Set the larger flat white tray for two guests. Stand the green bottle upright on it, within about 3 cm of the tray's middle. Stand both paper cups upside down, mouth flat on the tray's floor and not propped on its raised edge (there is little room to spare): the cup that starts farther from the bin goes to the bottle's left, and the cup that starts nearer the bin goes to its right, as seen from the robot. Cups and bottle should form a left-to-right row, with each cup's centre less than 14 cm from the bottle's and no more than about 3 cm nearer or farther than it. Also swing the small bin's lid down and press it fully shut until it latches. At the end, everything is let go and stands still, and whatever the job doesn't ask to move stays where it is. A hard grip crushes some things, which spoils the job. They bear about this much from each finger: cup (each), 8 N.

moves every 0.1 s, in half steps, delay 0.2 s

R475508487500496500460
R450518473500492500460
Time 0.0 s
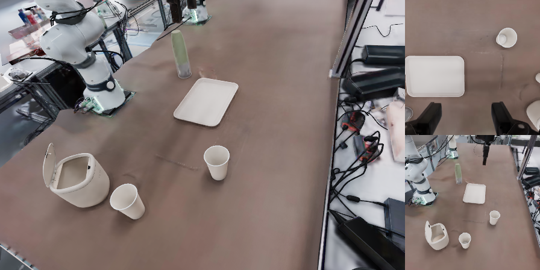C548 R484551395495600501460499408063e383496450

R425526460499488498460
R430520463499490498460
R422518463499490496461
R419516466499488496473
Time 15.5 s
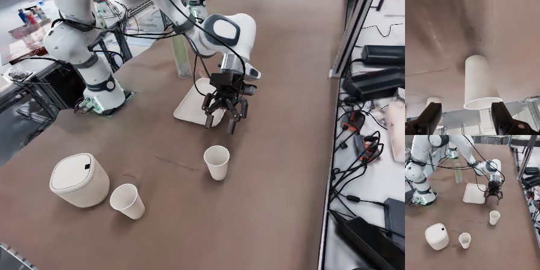C548 R498632367468563430587489451063e424521444

R525560494487494521500
R519566492487494519500
R514562492488494516500
R509558489488494516500
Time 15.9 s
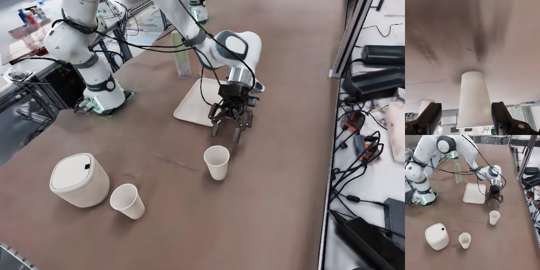C548 R501644367466557425589495455063e432531445

R505554490488496514500
R506534492488498510500
R504520484490498507500
R502506479491498505500
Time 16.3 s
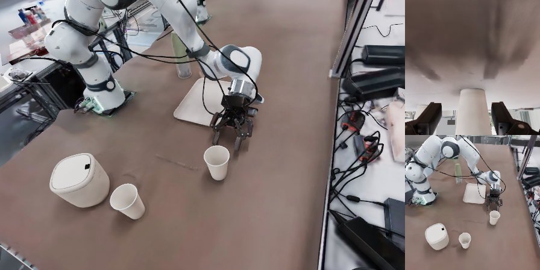C548 R501654366464553423591499458063e437539444

R499500475491500505500
R499500475493500504500
R499502477495500504500
R500506479495498504500
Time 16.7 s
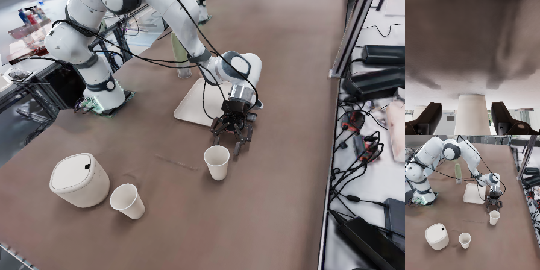C548 R501656363464551422591500458063e439542444

R500508479495498504500
R500510479
R501510483
R505508488
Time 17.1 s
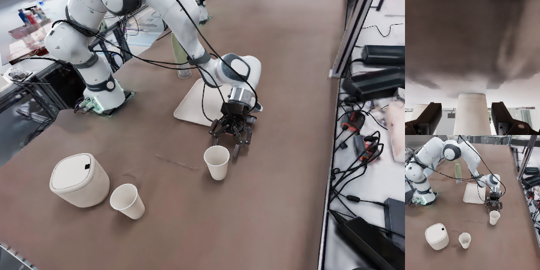C548 R499657361463549421591500458063e439543443

R508506491
R508504493
R508504493
R506504494
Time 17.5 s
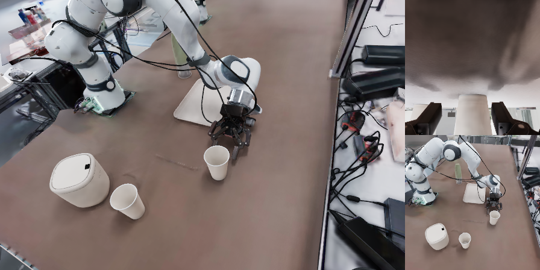C548 R499657360463549421591501458063e439544443

R505504494
R503502497
hold
hold
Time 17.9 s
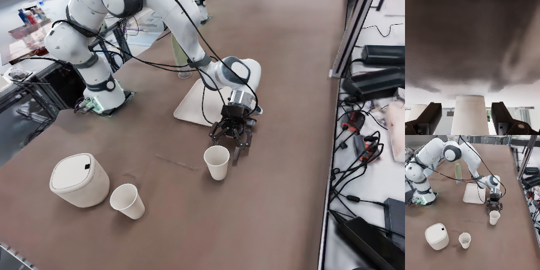C548 R500658359463548421591501458063e440544443

hold
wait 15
R490500482
R483500463
R476504449
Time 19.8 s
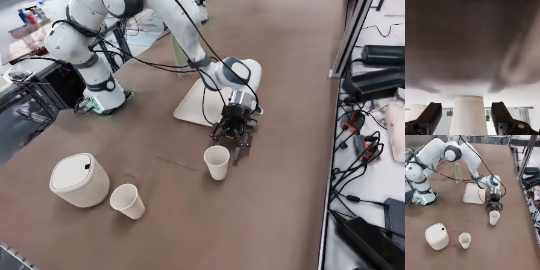C548 R500658359463548420591500458063e440545443

R475508445
R478512456
R481514464
R483514472
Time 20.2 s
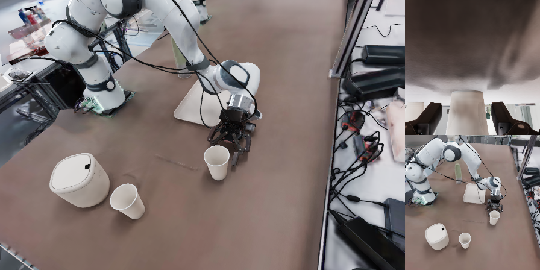C548 R498657352463547420591500458063e439545442

R486514475
R488512483
R490512482
R490512482
